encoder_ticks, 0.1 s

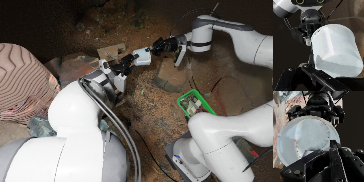R joints -96 58 70 -117 35 109 -34, 534 -326 604, 23 97 2, -1 -2 100, 3. L joints -49 29 20 -114 -122 110 54, 530 -261 564, 11 -99 -11, 5 11 -99, 87. Camera 116 -2 1186, 37 -23 -90, -52 -85 0
955,2705,2839,712,2448,3286,1662,3,1492,2376,2281,751,660,3301,2665,87

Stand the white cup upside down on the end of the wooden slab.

955,2705,2839,712,2448,3285,1662,0,1493,2393,2282,778,658,3317,2642,87
